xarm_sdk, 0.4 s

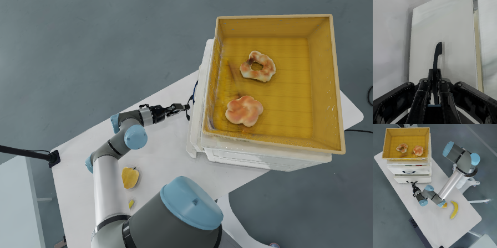R 691 150 99, 40 -81 -44, -5 -50 87, 9. Camera 349 -4 890, 31 18 -93, 5 -98 -17
arm.set_servo_cartesian([690.6, 150.3, 99.5, 116.8, -14.0, 19.4])
arm.set_gripper_position(84)

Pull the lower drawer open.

arm.set_servo_cartesian([706.9, 285.1, 99.6, 116.8, -14.2, 19.6])
arm.set_gripper_position(4)
